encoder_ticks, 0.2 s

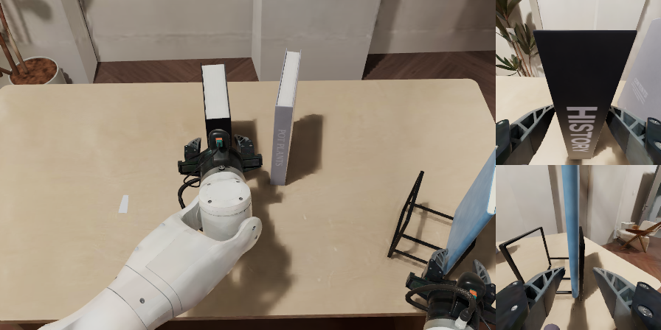R joints -59 -21 12 -102 72 -29 -55, 486 -387 94, 90 -33 -27, -35 -94 -2, 51. L joints 47 -93 -45 -52 -43 11 47, 686 44 121, 91 17 -37, 18 -98 0, 64. Camera 90 -61 831, 61 5 -79, 8 -100 0
1374,1804,2190,885,2870,1714,1423,51,2588,990,1536,1459,1563,2172,2586,64

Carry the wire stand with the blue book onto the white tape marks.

1383,1793,2195,907,2878,1722,1437,50,2588,990,1536,1459,1563,2172,2586,65
